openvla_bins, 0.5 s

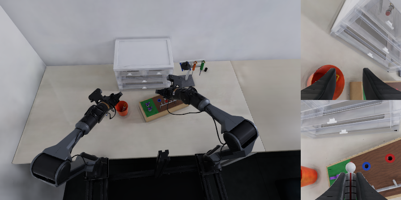R 75 -39 936, -40 -8 91, 91 12 41, 12. L -194 -11 920, 17 -33 93, 77 -54 -33, 33. Camera 990, 1 -50 -87

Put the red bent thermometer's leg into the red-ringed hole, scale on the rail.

143 126 158 98 156 73 17 97 130 169 66 98 149 87
